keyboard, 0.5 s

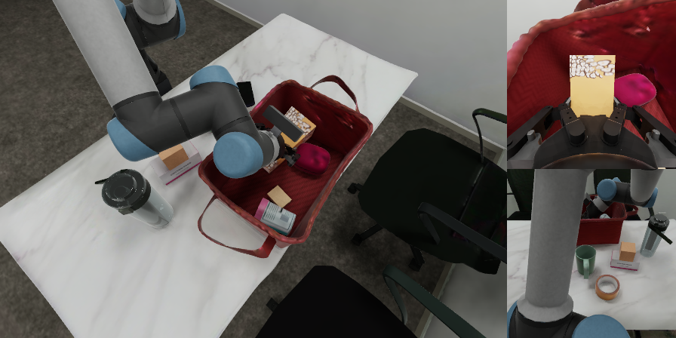R 76 530 353, 37 72 58, 73 16 -67, 70. Camera 603, -1 89 45, 100 1 0

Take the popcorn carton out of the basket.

> r95 w1 x1
